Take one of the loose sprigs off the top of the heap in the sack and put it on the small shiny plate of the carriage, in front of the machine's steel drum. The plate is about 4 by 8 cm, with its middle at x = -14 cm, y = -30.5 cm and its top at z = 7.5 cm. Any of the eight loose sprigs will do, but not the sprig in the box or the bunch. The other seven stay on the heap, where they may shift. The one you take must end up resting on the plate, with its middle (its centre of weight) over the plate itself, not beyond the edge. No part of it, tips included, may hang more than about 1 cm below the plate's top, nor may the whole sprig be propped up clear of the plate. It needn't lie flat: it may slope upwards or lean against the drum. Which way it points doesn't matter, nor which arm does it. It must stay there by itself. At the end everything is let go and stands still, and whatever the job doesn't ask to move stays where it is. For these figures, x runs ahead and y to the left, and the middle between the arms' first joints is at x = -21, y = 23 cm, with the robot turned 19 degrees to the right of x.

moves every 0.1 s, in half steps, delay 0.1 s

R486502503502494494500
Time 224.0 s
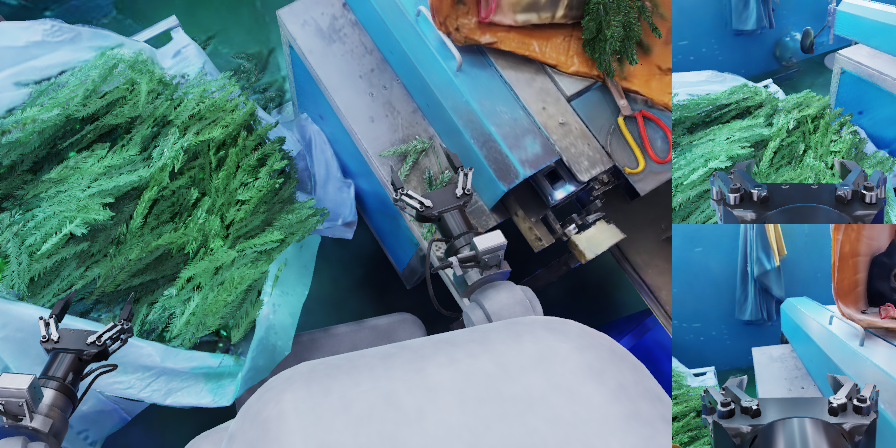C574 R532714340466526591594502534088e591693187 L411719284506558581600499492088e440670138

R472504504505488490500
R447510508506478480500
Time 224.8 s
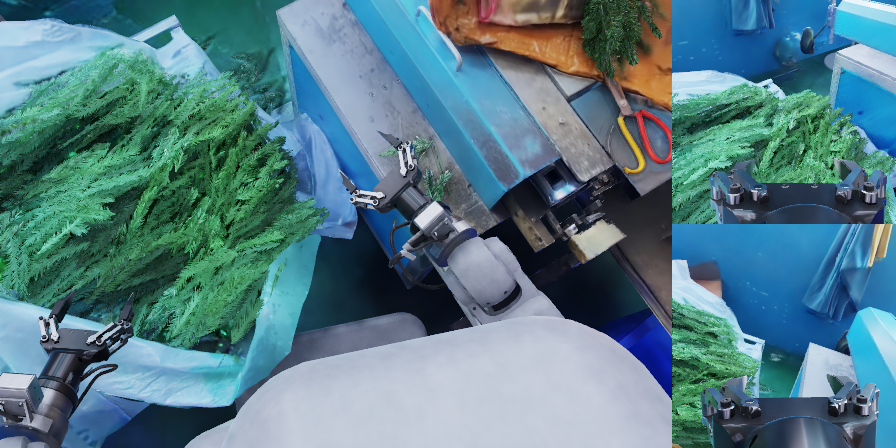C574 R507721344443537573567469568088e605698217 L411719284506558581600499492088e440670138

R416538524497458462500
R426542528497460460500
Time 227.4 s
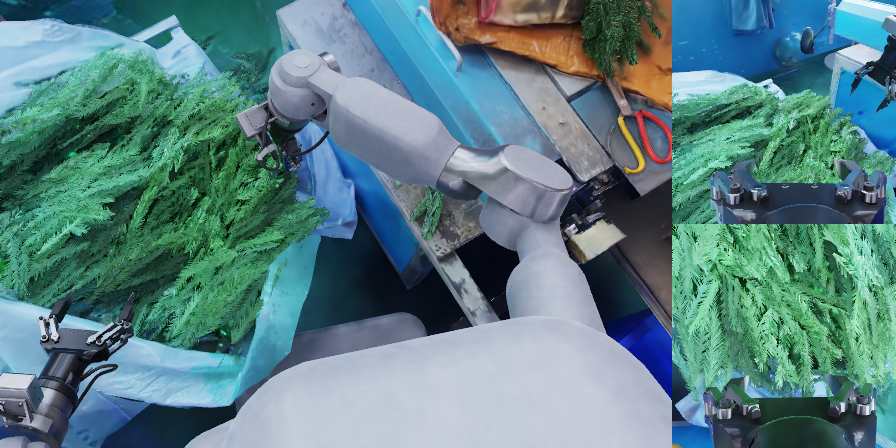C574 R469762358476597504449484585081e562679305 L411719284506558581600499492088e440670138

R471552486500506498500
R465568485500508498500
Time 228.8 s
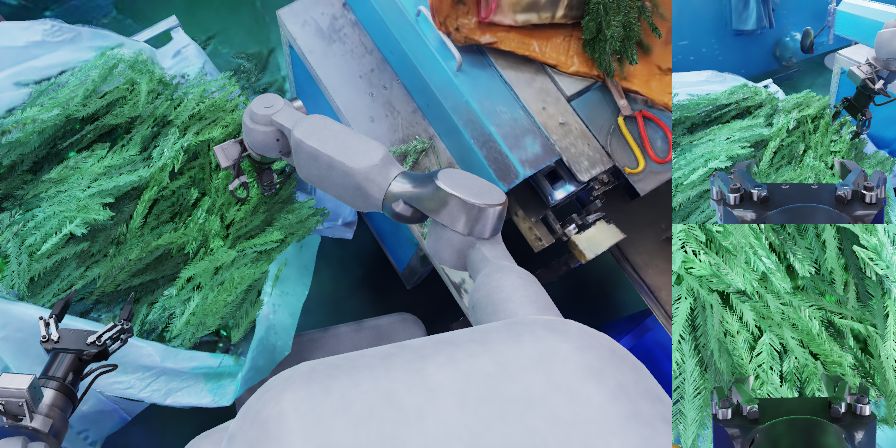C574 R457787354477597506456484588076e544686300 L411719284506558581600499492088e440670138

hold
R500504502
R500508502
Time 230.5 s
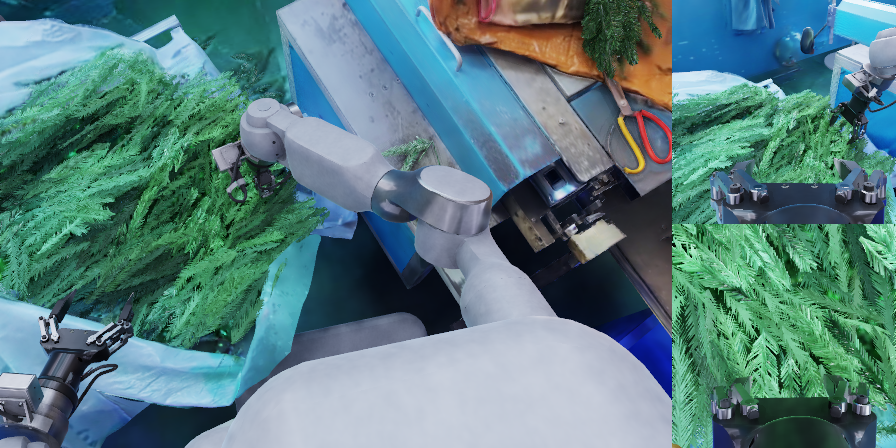C574 R455792355478597506456484588075e540684300 L411719284506558581600499492088e440670138

hold
R502496500
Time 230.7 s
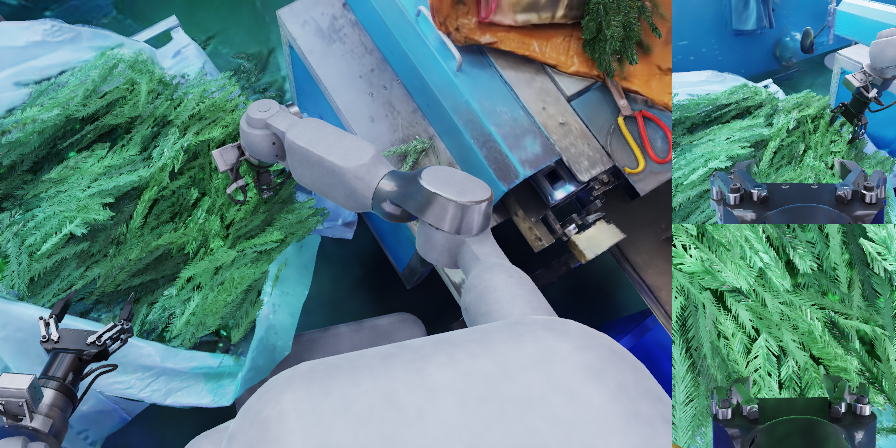C574 R455791355478597507456484588075e540684300 L411719284506558581600499492088e440670138

R504494500
R504494500498500500460
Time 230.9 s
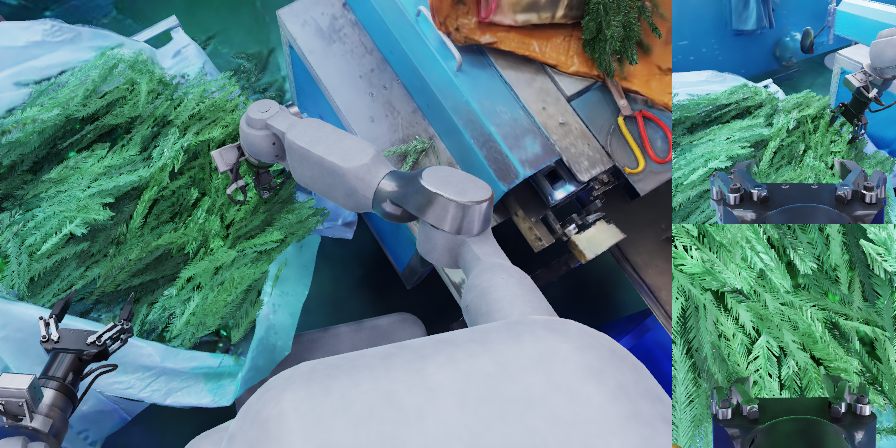C574 R455791354478597507456484588075e541684300 L411719284506558581600499492088e440670138

R502496502498500500460
R500498502500502500460
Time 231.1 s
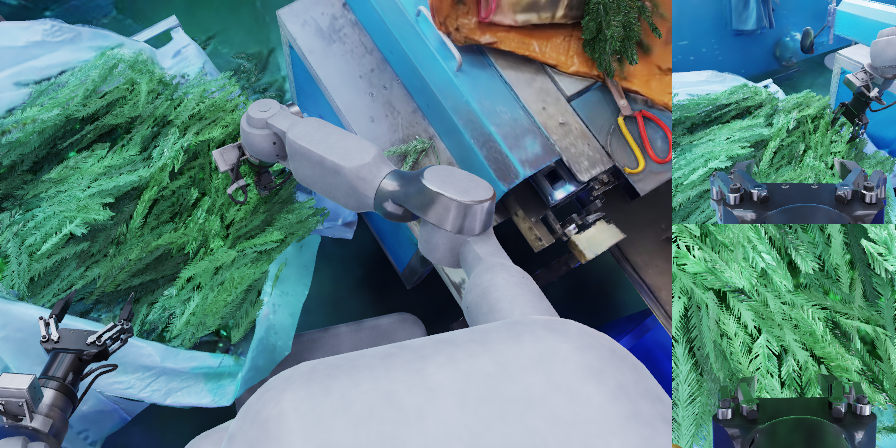C574 R456791354478597506456484588063e541684301 L411719284506558581600499492088e440670138

R500498502500502500460
R500498500500500502460
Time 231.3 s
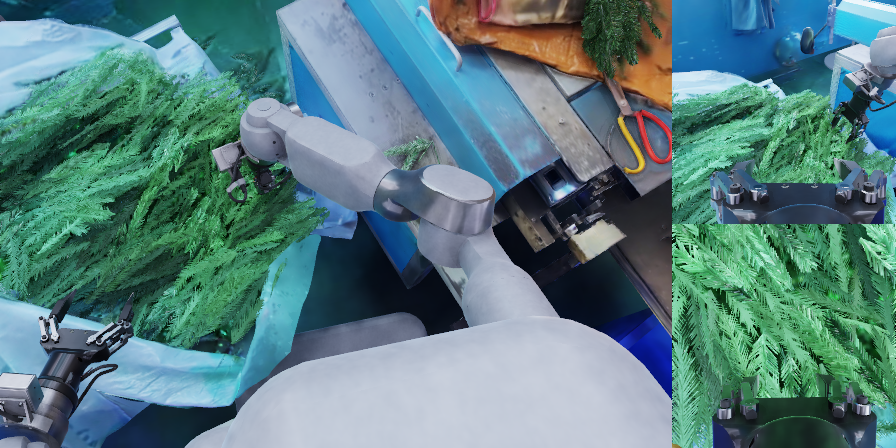C574 R456791354478597506456484589061e541684301 L411719284506558581600499492088e440670138

R500500502500500502460
R500490500
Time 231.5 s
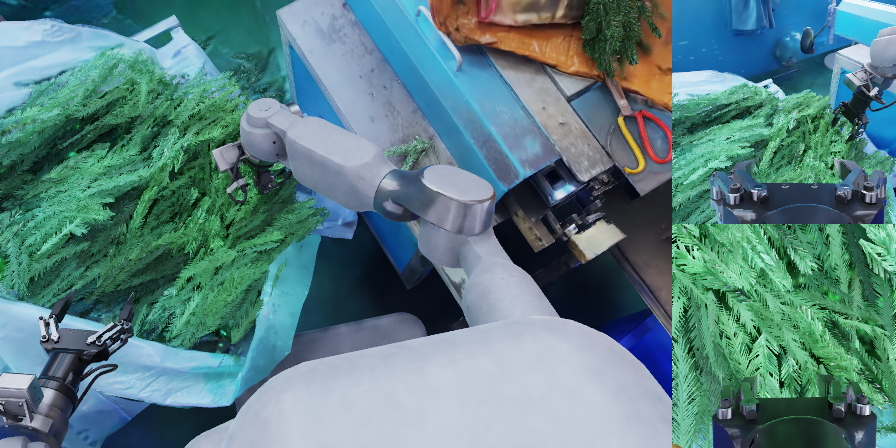C574 R456791354478597506456484588061e541684301 L411719284506558581600499492088e440670138

R500482498
R498462496
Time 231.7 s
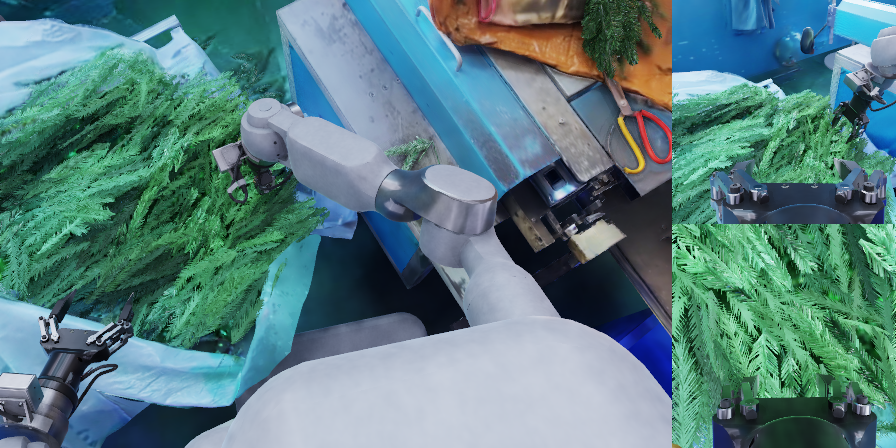C574 R456790354478597506456484588061e542684301 L411719284506558581600499492088e440670138

R496446496
R490438495
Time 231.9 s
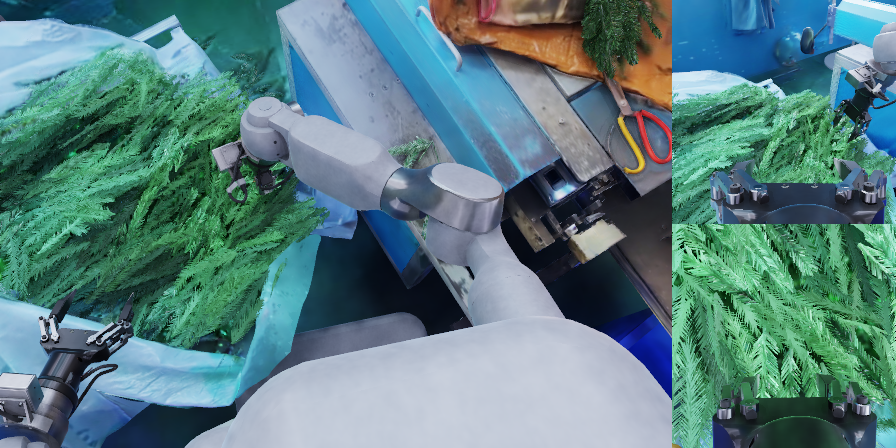C574 R456787353478597506456485589061e544683302 L411719284506558581600499492088e440670138

R490438493
R492448493
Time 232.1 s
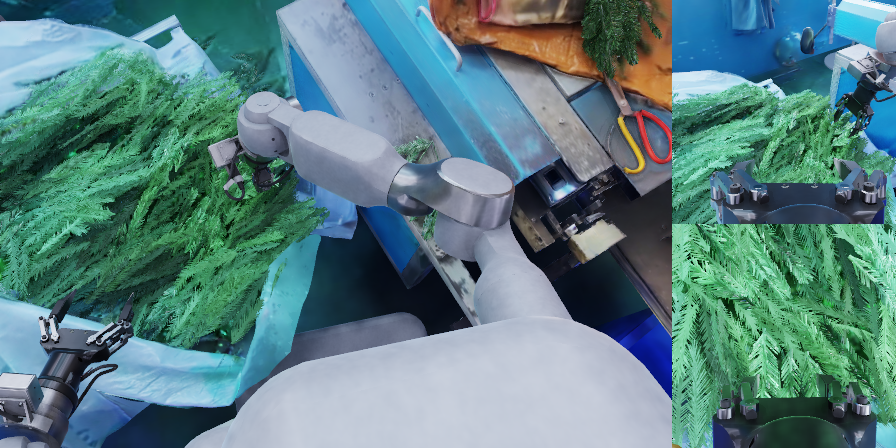C574 R456781353478597506456485589061e547682303 L411719284506558581600499492088e440670138

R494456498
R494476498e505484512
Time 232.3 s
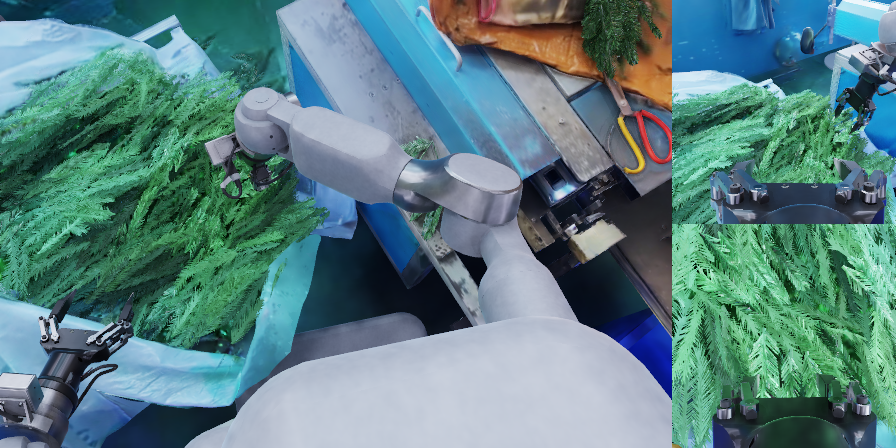C574 R455776352478597506456484588049e549681304 L411719284506558581600499492088e440670138

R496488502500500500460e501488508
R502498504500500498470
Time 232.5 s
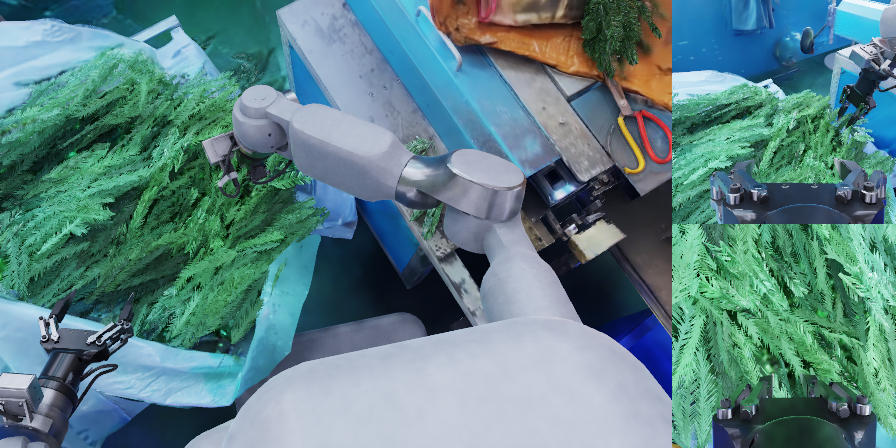C574 R455775352477597506456484588024e549680305 L411719284506558581600499492088e440670138

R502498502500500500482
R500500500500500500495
